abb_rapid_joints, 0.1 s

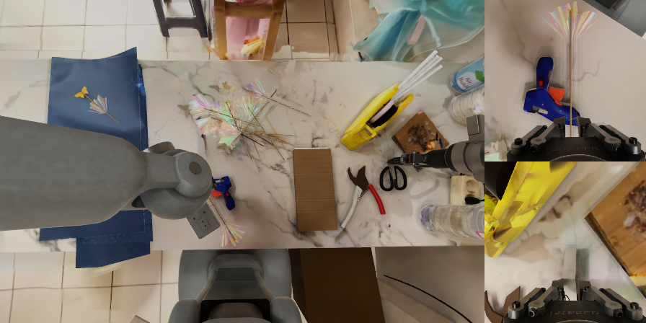R joints -139 -29 47 78 119 -33 -13, 403 -486 23, 10 20 -98, -6 -98 -20, 17. L joints 139 68 -70 -117 -22 22 41, 311 86 97, -1 -1 -100, -53 85 0, 16. Camera 295 2 720, 15 -3 -99, 0 -100 3
T_ROB_R: MoveAbsJ [-139.4,-29.2,47.0,78.1,118.7,-33.3,-12.8], vmax, fine, tool0;
T_ROB_R: g_MoveTo 16.5;
T_ROB_L: MoveAbsJ [139.1,67.6,-70.1,-117.0,-21.8,22.5,40.9], vmax, fine, tool0;
T_ROB_L: g_MoveTo 15.7;

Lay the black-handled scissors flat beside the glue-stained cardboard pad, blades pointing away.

T_ROB_R: MoveAbsJ [-138.8,-31.6,43.7,77.7,120.9,-31.2,-14.1], vmax, fine, tool0;
T_ROB_R: g_MoveTo 0.0;
T_ROB_L: MoveAbsJ [138.7,68.0,-69.6,-117.0,-22.1,22.3,40.5], vmax, fine, tool0;
T_ROB_L: g_MoveTo 16.4;
